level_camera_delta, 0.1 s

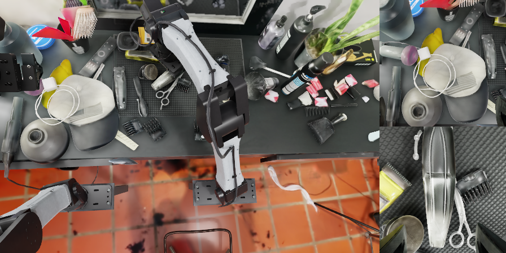R 19 714 365, 10 99 9, 69 -1 -73, 62. L -313 493 223, -4 87 49, 100 2 5, 98. Camera 814, 11 97 22, 99 -11 0

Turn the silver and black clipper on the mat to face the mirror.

R505499508502503496501 L500500500
